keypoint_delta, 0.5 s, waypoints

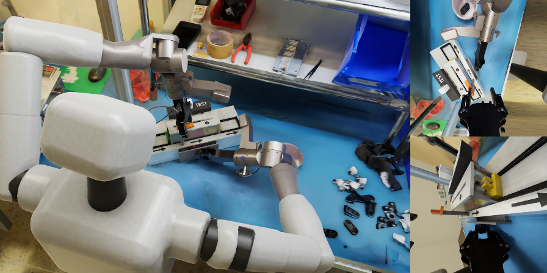R -12 1067 776, -84 43 34, 50 85 15, 22. L -54 907 766, 13 99 -2, -15 0 -99, 56. Camera 1108, 0 78 63, 100 0 0

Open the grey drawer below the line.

R520500429504508501494492498 L500500500499500496500500505
